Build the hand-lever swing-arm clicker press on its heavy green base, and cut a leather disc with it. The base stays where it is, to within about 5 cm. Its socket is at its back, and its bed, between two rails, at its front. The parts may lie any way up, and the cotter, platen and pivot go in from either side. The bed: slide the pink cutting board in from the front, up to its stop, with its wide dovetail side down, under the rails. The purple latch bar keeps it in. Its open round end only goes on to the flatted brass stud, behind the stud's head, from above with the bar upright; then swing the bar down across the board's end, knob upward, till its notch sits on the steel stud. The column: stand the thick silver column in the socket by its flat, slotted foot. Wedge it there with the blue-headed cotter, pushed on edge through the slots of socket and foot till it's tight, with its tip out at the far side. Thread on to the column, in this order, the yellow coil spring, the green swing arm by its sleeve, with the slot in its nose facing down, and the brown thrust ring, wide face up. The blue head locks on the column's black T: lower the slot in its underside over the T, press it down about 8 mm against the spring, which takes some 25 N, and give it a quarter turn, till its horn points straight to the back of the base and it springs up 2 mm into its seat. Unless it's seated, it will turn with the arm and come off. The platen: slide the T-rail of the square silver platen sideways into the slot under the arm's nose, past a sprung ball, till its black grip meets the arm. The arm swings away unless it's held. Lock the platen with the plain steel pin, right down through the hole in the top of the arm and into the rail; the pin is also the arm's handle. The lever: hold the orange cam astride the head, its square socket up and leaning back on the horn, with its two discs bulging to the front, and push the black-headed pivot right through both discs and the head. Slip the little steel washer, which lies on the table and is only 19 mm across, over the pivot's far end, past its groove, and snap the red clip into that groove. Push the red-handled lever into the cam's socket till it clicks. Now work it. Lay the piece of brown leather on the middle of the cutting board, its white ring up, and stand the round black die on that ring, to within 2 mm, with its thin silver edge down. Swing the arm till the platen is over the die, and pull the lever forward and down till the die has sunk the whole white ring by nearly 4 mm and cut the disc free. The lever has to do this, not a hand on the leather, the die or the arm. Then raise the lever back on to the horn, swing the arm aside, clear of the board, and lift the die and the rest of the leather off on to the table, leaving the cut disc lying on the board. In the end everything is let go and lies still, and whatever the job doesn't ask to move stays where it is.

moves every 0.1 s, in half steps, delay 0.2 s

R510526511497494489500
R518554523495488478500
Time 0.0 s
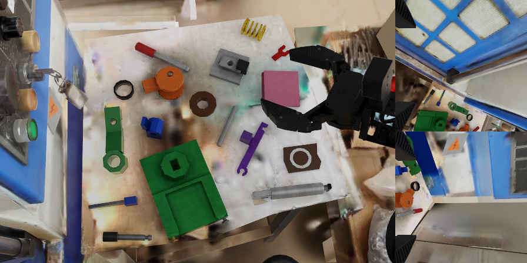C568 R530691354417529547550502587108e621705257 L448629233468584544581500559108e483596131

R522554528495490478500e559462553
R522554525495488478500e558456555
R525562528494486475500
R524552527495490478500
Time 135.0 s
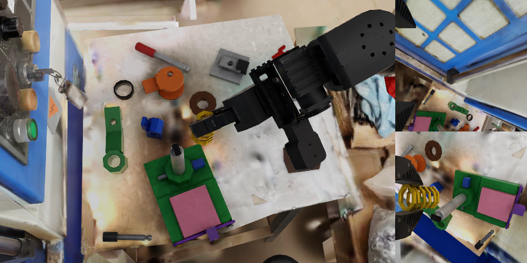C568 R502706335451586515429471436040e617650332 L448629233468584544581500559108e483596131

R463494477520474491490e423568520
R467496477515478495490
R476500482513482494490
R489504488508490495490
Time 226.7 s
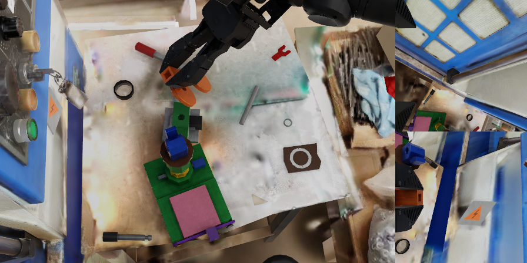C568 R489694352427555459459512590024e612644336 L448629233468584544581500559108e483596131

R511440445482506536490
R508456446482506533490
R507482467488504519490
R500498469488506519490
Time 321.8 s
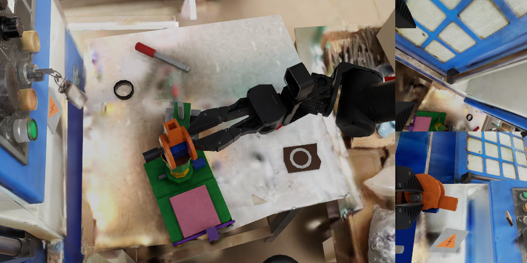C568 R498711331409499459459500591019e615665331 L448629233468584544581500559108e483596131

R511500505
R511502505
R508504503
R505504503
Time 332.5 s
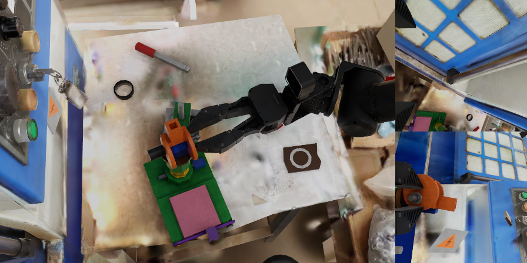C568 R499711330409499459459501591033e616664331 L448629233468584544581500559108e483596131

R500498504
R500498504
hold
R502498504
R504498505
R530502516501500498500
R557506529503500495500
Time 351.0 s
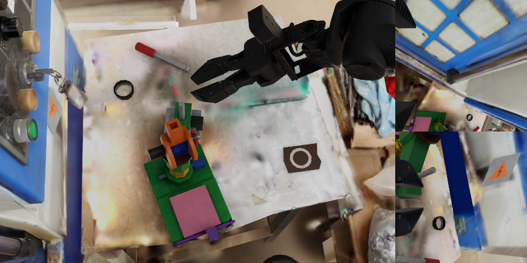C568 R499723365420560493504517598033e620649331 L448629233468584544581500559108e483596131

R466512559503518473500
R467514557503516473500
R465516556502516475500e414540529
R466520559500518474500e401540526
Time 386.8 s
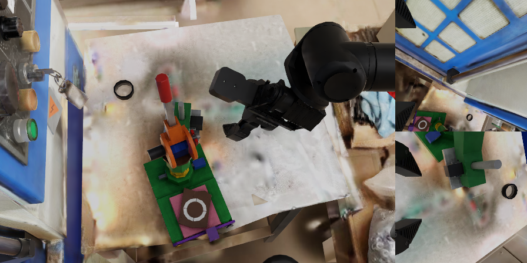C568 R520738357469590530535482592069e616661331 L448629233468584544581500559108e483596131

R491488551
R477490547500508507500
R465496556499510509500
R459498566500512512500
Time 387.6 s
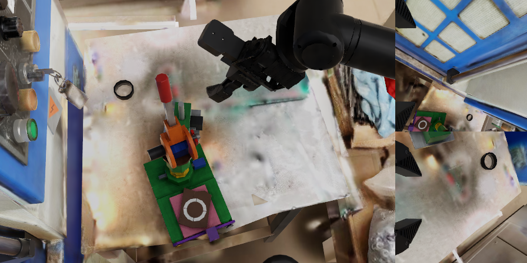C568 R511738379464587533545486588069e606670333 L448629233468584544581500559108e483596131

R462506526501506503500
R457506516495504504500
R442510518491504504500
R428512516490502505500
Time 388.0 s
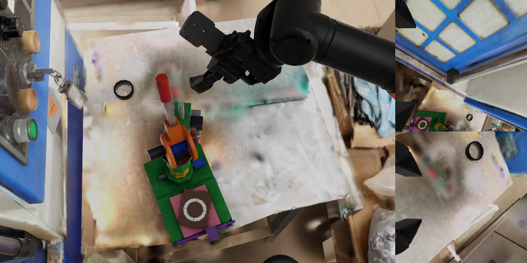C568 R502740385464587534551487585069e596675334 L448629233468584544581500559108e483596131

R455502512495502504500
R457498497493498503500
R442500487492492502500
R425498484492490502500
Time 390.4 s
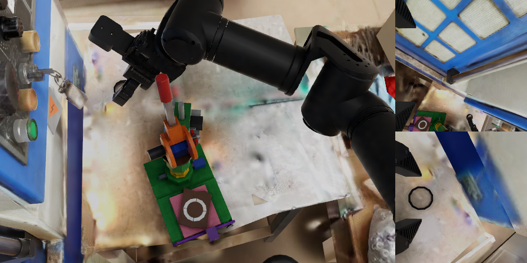C568 R460746377461590518543500590069e556673334 L448629233468584544581500559108e483596131

R501496506
R501498503
hold
hold
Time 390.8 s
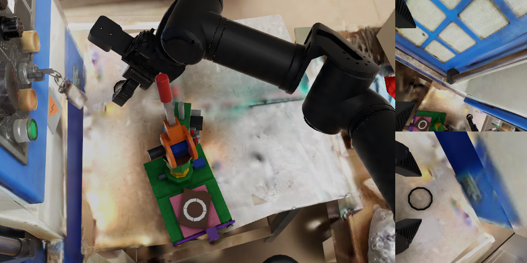C568 R461746377461590519543500590069e555672334 L448629233468584544581500559108e483596131

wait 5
R495514504498500499490
R489528507498500499490
R490530505499500497493
R491524504
R491518504
R493516503
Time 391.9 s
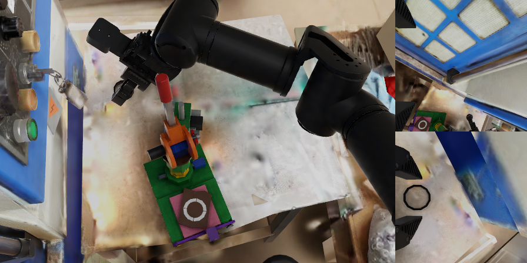C568 R459751378462591518543500590060e552672333 L448629233468584544581500559108e483596131

R494514501
R496512502
R494512501
R494510501
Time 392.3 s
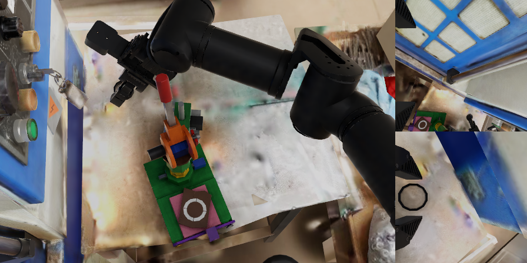C568 R458754379462591518543500590060e550672332 L448629233468584544581500559108e483596131

R496506500
R497504501
hold
hold
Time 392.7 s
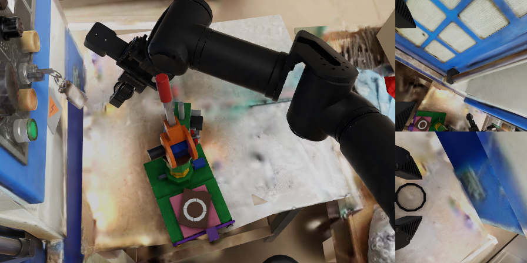C568 R457756379462591518543500590060e549672331 L448629233468584544581500559108e483596131

hold
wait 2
R500500500500500500460
R500500500500500500460
R500500500500500500460
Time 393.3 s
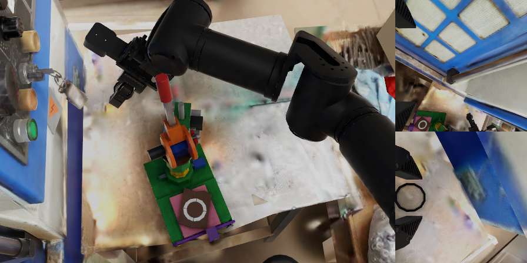C568 R457756379462591518543500590050e548672331 L448629233468584544581500559108e483596131

R500502500500500500460
R500502500500500500460
R501502498500500500460
hold
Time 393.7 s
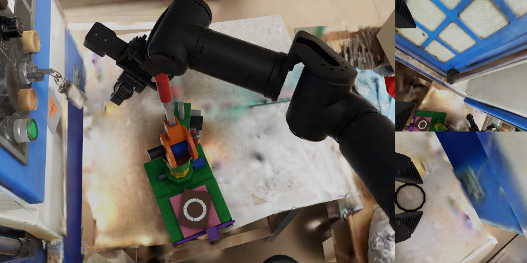C568 R457756379462591518543500590046e549672331 L448629233468584544581500559108e483596131

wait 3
R511468497
R520436494
R537442509499496506490
R553470517497494508490
R574492521497494505490
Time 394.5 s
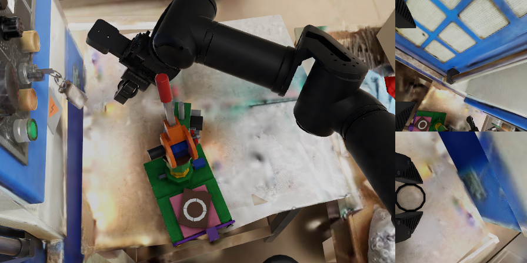C568 R461748378461591516541501591046e555671334 L448629233468584544581500559108e483596131

R546492510498496503490
R546486513502500497490
R554480508503500492490
R568478519505500492490
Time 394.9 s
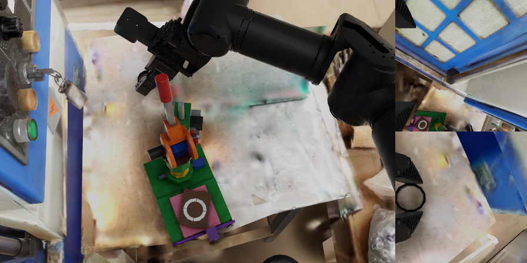C568 R473747380461591514539502592046e568671337 L448629233468584544581500559108e483596131

R544482513503500495490
R545484504505500496490
R557480500506500494490
R571480504507502493490
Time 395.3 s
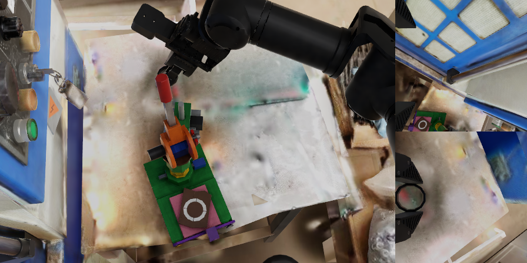C568 R485745382466593517538497592046e575669339 L448629233468584544581500559108e483596131

R545484504505502496490
R542490493501498503490
R555490480500496507490
R569490480501496506490
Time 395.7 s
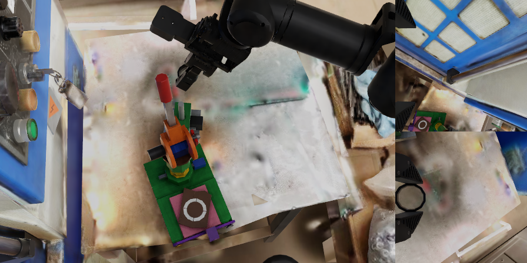C568 R496743381469593519538494592046e586668339 L448629233468584544581500559108e483596131

R546494486
R540492478501494503490
R543488461498490503490
R557488458497488501490
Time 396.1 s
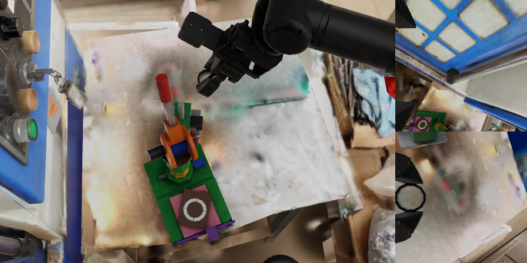C568 R507742377466592518535494593046e600665337 L448629233468584544581500559108e483596131

R535490475500492500490
R521490466507492500490
R512484444513488501490
R517484431517484499490
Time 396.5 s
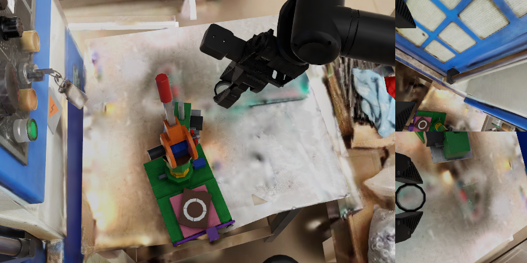C568 R515741369465592517529494595046e610659335 L448629233468584544581500559108e483596131

R511490429503488502490
R505498425487492506490
R502502428484496507490
R505502451489496503490
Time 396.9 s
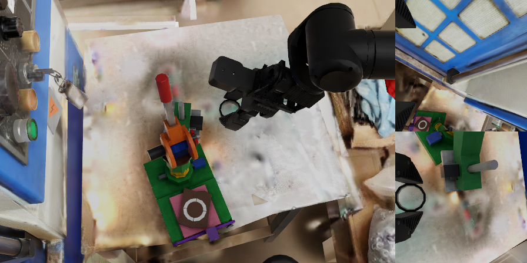C568 R517739355461591516521492597046e617654333 L448629233468584544581500559108e483596131

R499504450493500500490
R488502440493504500490
R482506423490504501490
R487504449493502500490
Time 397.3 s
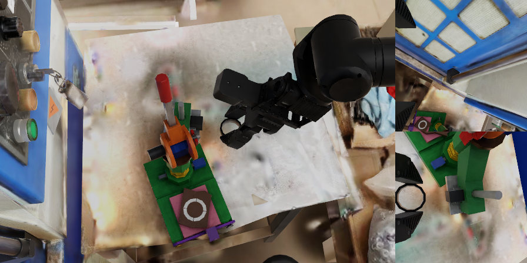C568 R517739343460591510522499597046e618653332 L448629233468584544581500559108e483596131

R484504450
R478504441
R471504423
R479502447
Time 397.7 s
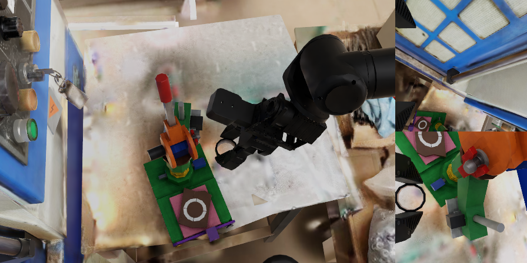C568 R514740332461592508524501597046e615657333 L448629233468584544581500559108e483596131

R477504450499490502490
R470506443502484504490
R466506434504482505490e466556498
R478502453503486502490e474546496
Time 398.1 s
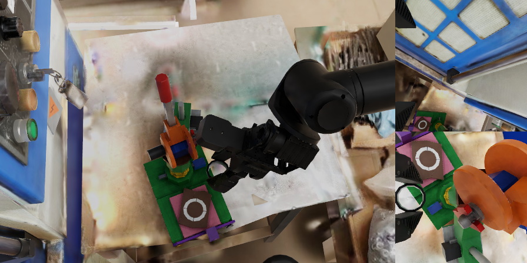C568 R508741321459591506518501598046e611664333 L448629233468584544581500559108e483596131

R475498465501492503490
R471498475502494501490
R472500473500494500490
R479502477498494499490
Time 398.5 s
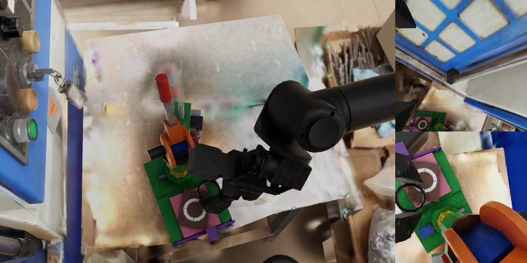C568 R504741312458591505511499599046e605672333 L448629233468584544581500559108e483596131

R485502483
R486502489
R489502488500498500490
R490500489
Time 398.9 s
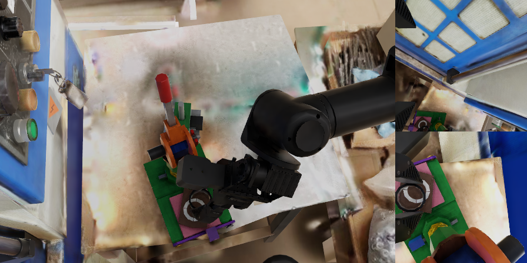C568 R501742309459591503508500600046e600676333 L448629233468584544581500559108e483596131

R491500492500496500490
R489502491
R490502494
R495500497
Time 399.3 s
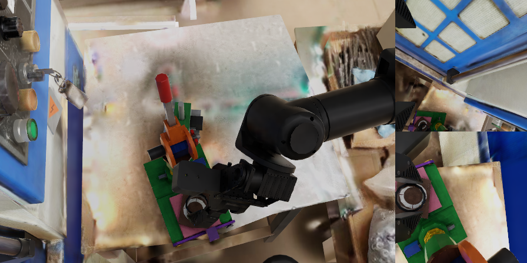C568 R499742306458591502506500600046e598677333 L448629233468584544581500559108e483596131

hold
hold
hold
R500508500
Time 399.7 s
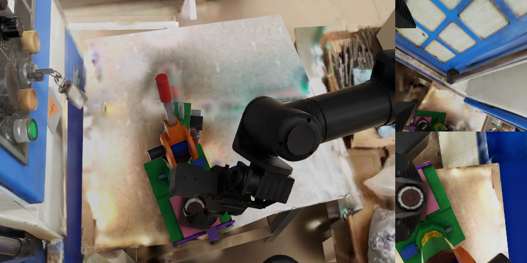C568 R498742306458591502506500600046e597678333 L448629233468584544581500559108e483596131

R500514500
R501518498
R501512498
R501510498
R501510498
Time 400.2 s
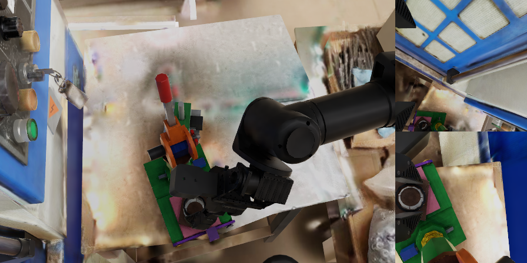C568 R498745306459591503506500600046e597679332 L448629233468584544581500559108e483596131

R501512498
R499512497
R498508499
R499504497
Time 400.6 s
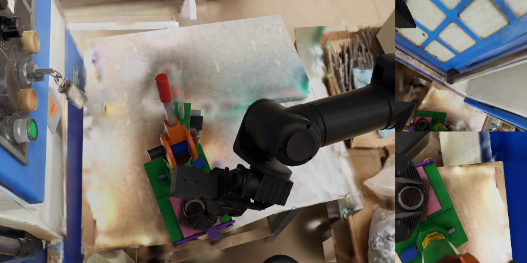C568 R498746306459591503506500600046e598679332 L448629233468584544581500559108e483596131

hold
hold
R500502500499500502516
R500502500499500502516
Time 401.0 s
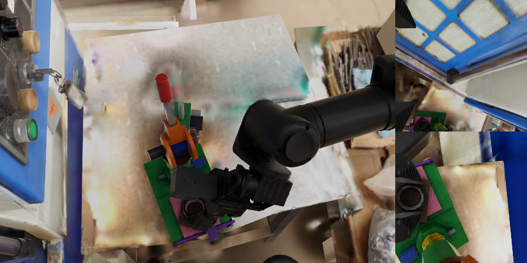C568 R498747306459591503506500600046e598680332 L448629233468584544581500559108e483596131

R503502499500500500514
R499498502500500500506
R499496502
hold
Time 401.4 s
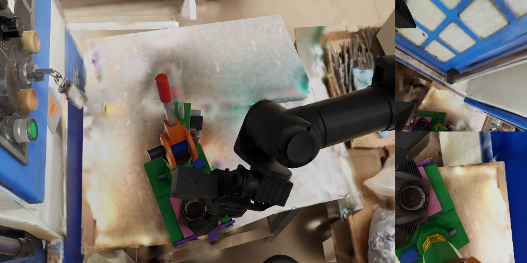C568 R499747306458591502506501600060e598679332 L448629233468584544581500559108e483596131

R498498503
R499498502
R499496502
R499494502
R506456501
R513420501
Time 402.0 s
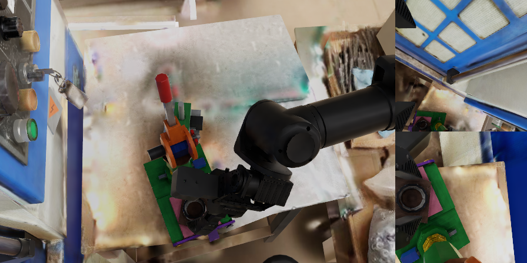C568 R499747306459591502506501600060e598678332 L448629233468584544581500559108e483596131

R503438511
R494476513
R497494505
R495494504
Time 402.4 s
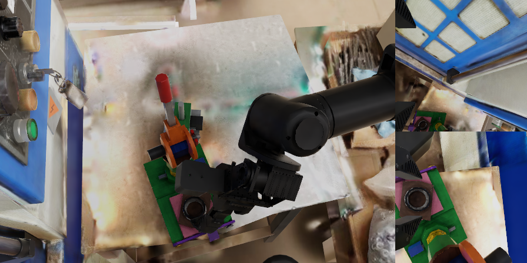C568 R501738305459591501506501600060e599675334 L448629233468584544581500559108e483596131

R495494504
R495494504
R495494504
R497494505
R497494505
R498496503
R499496502
hold
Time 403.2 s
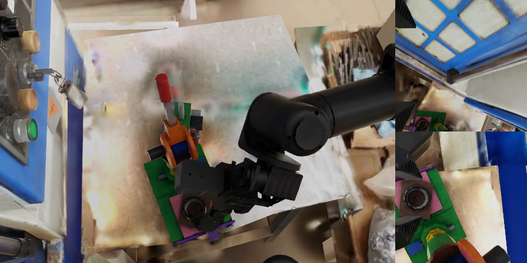C568 R501738306458591502506501600060e599674334 L448629233468584544581500559108e483596131

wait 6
R513494525497492505500
R528488550492484509500
R539484574494486510500
R529490549499492506500
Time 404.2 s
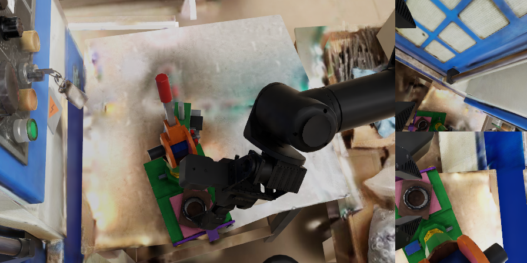C568 R502736310455589495499505600060e605670333 L448629233468584544581500559108e483596131

R522490547501492503500
R519484549496486507500
R519478575497488508500
R519490549499494502500
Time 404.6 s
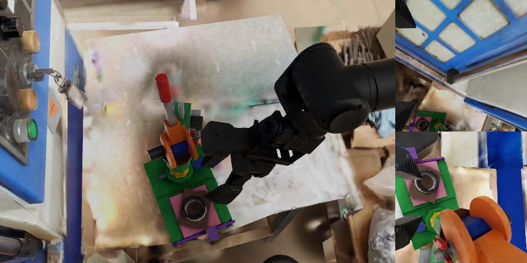C568 R507732320450586488489507599060e616657332 L448629233468584544581500559108e483596131

R507486549503496502492
R498476556502492504492
R496472566505494503494
R490468565505494503478
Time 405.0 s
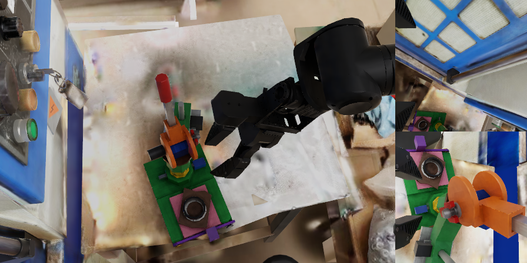C568 R509729330449585485482507598055e620649331 L448629233468584544581500559108e483596131

R487466565504494505480
R488472554502496504485
R480466547501486510495
R471456550498474515500
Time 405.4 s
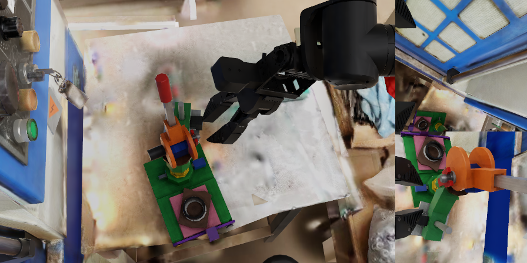C568 R507723342448584485478504597035e619650331 L448629233468584544581500559108e483596131

R462454557497472517500
R452454550496474518500
R469474530498486511500
R491496511e489522503
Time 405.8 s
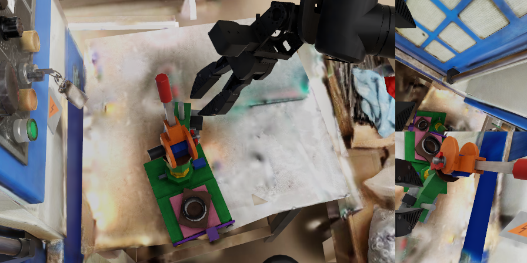C568 R500712352443577472457502590034e616654333 L448629233468584544581500559108e483596131

R501506498e497514498
R499504497
R499504497
R501504498
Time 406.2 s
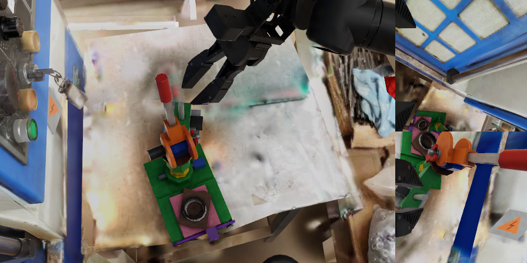C568 R498711353442576471456501590034e613658334 L448629233468584544581500559108e483596131

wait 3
R490516494
R481528488
R481532486
R487532487
R492526490
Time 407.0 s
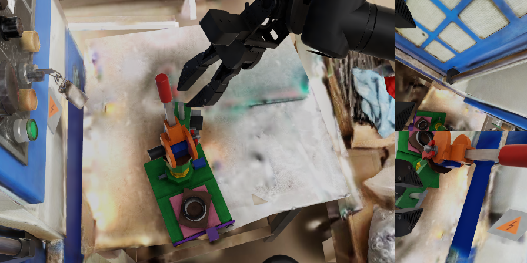C568 R495714352442576471456500590034e612660334 L448629233468584544581500559108e483596131

R494522494
R494522494
R495522492
R495520492
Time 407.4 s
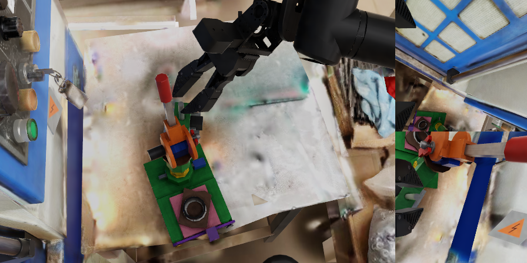C568 R493717351442576471456501590034e610663334 L448629233468584544581500559108e483596131

R498518496
R499516494
R500514496
R500514496
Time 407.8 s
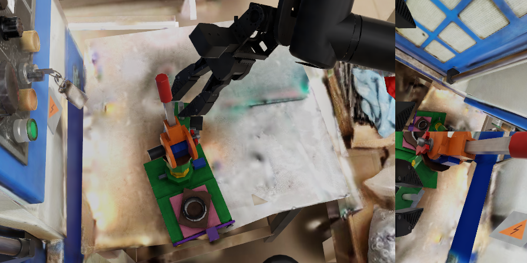C568 R492719350442576471456501590034e609664334 L448629233468584544581500559108e483596131

R502512497
R502510497
R502510497
R502510497
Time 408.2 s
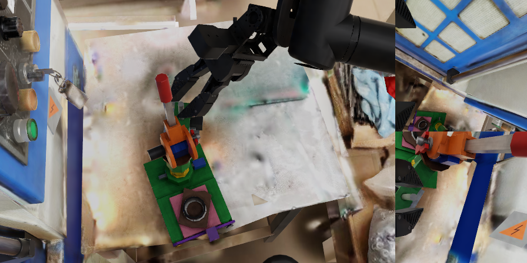C568 R492719350442576471456501590034e609665334 L448629233468584544581500559108e483596131

R504510498497500498467
R504510498497500498467
R502510497498500499477
R500508496498500499490
R502508497498500499490
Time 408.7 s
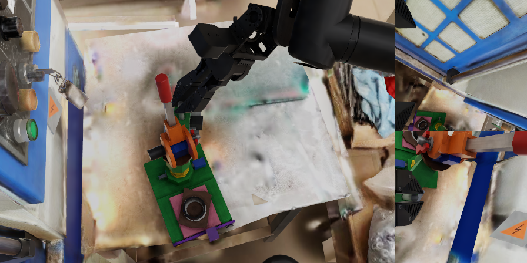C568 R492720350442576471456501590011e609665334 L448629233468584544581500559108e483596131

R502508497499500497490
R502508497
R502508497
R502508497
R502508497
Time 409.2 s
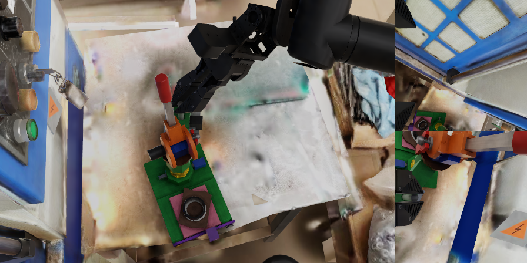C568 R492720350442576471457502590011e608665334 L448629233468584544581500559108e483596131

R502508497
R502506497
R502506497
R502506497
R502506497
R502506497
R501506498
R501506498
R504506498
R504506498
R529506492
R556506486
